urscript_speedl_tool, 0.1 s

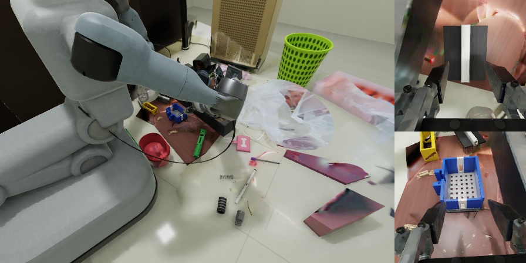R -69 773 894, -51 65 56, 74 0 68, 57. L -257 804 1136, 20 97 -10, -46 0 -89, 46. Camera 893, 0 74 68, 100 0 0

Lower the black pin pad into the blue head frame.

speedl(in_tool([0.000, 0.000, 0.000, 0.00, 0.00, 0.00]), a=5) # right
rq_move(115) # right
speedl(in_tool([0.001, 0.004, 0.082, -0.01, -0.02, 0.00]), a=5) # left
rq_move(168) # left
